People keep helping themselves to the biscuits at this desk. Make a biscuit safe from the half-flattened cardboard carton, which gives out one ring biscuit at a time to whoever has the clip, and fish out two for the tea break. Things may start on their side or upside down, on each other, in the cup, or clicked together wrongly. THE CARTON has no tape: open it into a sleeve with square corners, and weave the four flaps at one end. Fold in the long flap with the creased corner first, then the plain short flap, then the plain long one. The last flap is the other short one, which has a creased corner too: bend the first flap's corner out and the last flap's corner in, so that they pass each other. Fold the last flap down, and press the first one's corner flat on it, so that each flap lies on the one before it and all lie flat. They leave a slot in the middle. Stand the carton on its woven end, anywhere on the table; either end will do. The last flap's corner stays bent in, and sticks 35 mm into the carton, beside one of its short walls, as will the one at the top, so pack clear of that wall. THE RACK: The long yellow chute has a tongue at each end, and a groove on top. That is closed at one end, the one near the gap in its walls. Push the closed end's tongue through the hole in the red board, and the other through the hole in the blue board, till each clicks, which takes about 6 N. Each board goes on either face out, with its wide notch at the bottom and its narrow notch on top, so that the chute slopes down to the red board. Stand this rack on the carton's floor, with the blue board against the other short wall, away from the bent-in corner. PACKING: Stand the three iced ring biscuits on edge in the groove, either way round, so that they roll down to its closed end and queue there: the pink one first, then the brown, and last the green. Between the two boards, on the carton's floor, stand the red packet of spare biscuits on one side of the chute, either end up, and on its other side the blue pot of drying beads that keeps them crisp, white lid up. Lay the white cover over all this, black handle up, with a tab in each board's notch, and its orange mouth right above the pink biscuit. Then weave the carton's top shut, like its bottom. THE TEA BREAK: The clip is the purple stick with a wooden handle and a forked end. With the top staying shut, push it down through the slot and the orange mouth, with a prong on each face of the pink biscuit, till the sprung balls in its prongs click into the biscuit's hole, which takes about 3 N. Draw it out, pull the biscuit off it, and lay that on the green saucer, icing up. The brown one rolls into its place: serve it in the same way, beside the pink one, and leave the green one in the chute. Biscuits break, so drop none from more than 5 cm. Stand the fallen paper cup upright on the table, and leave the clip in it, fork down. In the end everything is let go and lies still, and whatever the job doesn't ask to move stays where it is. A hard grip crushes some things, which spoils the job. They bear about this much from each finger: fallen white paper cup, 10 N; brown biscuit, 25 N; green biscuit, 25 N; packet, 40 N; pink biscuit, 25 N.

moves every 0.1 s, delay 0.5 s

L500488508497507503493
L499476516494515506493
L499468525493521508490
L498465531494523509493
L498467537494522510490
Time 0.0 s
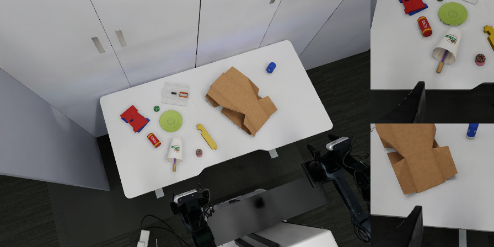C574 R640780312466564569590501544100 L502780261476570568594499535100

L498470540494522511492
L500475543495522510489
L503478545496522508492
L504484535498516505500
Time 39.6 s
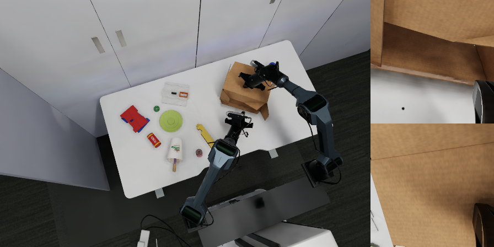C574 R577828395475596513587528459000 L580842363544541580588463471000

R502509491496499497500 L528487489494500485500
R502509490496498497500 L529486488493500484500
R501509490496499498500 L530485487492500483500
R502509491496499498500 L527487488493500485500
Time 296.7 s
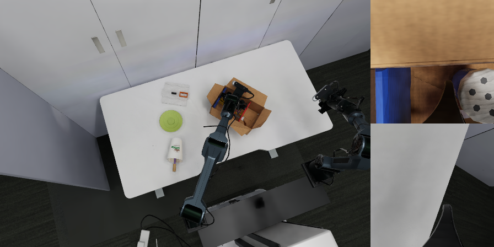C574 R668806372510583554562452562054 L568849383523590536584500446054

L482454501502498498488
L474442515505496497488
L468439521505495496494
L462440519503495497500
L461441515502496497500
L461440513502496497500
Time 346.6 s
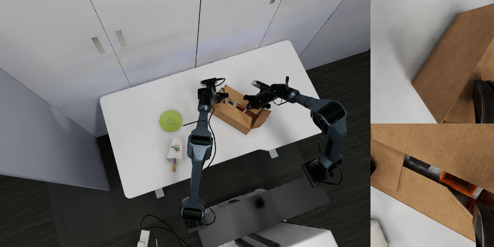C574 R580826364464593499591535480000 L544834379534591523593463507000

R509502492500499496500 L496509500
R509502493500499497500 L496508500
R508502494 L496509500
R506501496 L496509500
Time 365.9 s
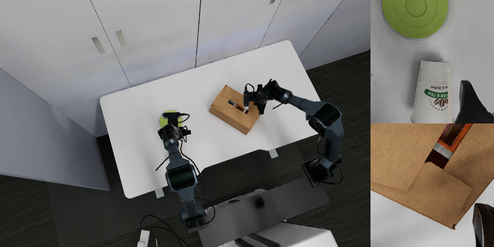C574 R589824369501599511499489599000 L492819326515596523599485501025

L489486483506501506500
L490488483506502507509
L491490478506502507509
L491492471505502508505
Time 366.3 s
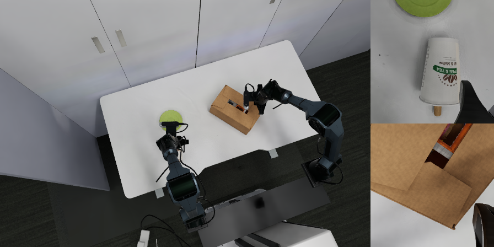C574 R589824369501599511499489599000 L489819315512597523599488499025

L487499471504501510500
L483505474502501512500
L482505482503501511500
L478510492503500512500
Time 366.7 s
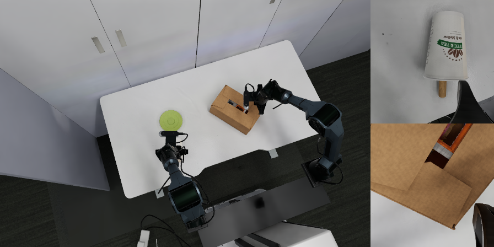C574 R589824369501599511499489599000 L488820305509597523600491498033

L474517499503499513500
L473520503502499513500
L481525507504499509500
L489528512506500505500
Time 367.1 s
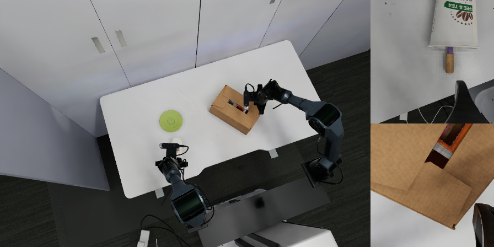C574 R589824369501599511499489599000 L486824293504598519600497498033

L493527515508502504500
L496517515508501503500
L500506516509501499500
L506503515509502497500
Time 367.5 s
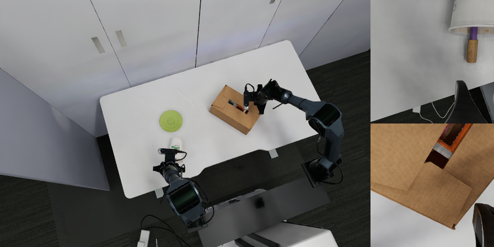C574 R589824369501599511499489599000 L481833288494599516600507498033

L508503514508502496500
L507503513507501497500
L505501513507500498500
L503499513507500498500
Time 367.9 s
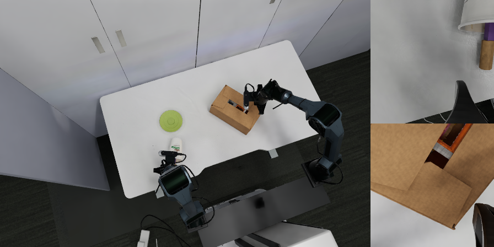C574 R589824369501599511499489599000 L480844289492598517600509497033

L503498513506501499500
L502498513506501499500
L502499513506501499500
L501498513506501499500
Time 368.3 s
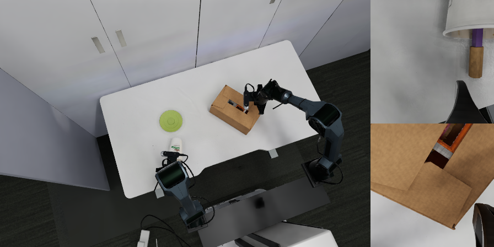C574 R589824369501599511499489599000 L484847289497598520600503496033

L499496513506500500500
L498494512506500501500
L496493512505500502500
L495493512505500502500
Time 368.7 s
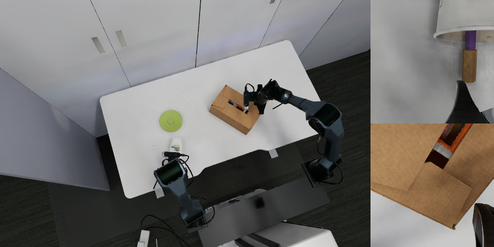C574 R589824369501599511499489599000 L486850290501598521600500496033

L495492512505500502500
L494492512505500502500
L495493511505500502500
L496494509504500502500
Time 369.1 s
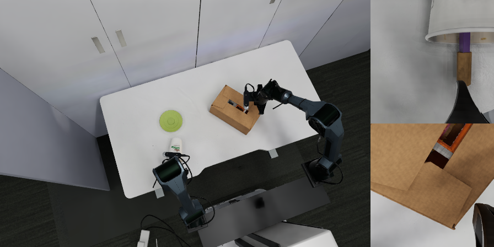C574 R589824369501599511499489599000 L487851290503597522600498495033

L497496506
L498498503
hold
hold
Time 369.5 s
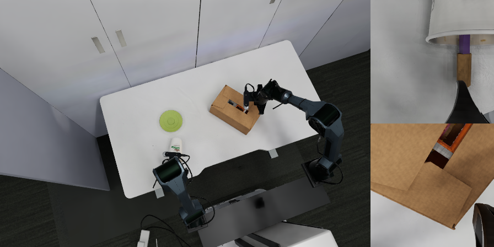C574 R589824369501599511499489599000 L487850291503597523600498495033

hold
L501511505
L503521509
L503525511500500499500
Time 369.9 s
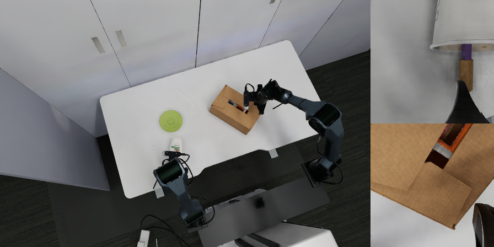C574 R589824369501599511499489599000 L487849292502597526600500495033

L502518508
L501516506
L502516504
L502516503500501501500
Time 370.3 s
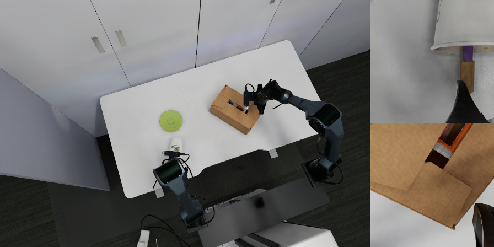C574 R589824369501599511499489599000 L487852293501597526600500496033

L501514502
L501512502
L501511502
L501511502
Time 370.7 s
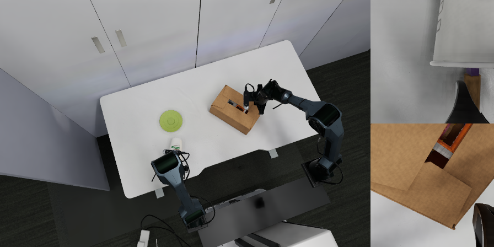C574 R589824369501599511499489599000 L487857295502596527600499496033

L502511502
L502510502
L502507501
L502505500
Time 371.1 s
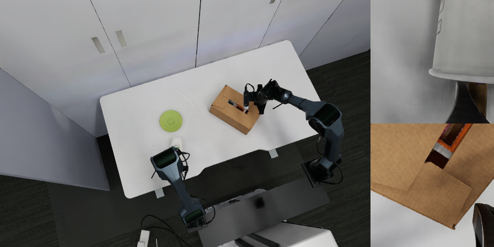C574 R589824369501599511499489599000 L487861296501596527600500496033

L501504500499501499466
L501503500499501499466
L502503499499501499481
L503503497498501499485
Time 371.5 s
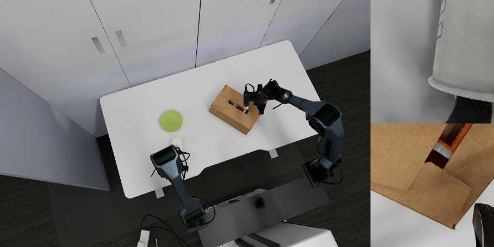C574 R589824369501599511499489599000 L487863297501596527600500496033

L502503497498501499485
L502503497498501500485
L502503497
L502503498
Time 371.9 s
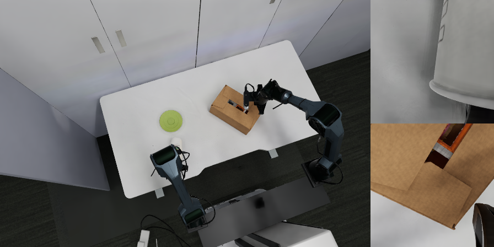C574 R589824369501599511499489599000 L487863297501596528600501496016

L502502498
L502502498
L502502498
L502502499
L502502499
L502502498
L502502498
L502502498
L502502498
L502502498
L502502498
R486500508506499505514 L501497493
R473500516513497510508 L501491487499500499490
R476500515512497509500 L500492489
R472499515513496511500 L498491477
R469497516514496513500 L495491468
R462494516516495517509 L493490462
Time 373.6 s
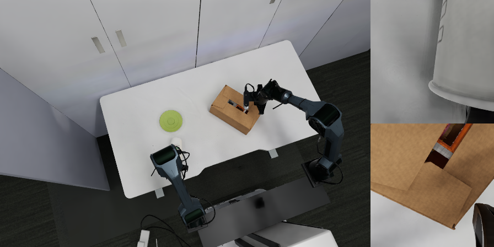C574 R589824369501599511499489599004 L487863297501596528600501496016

R459491516516494518509 L493489462
R458487512516493519511 L493489462502501502490
R458484510516493519507 L494490461
R458481506515493520509 L491490464499501503490
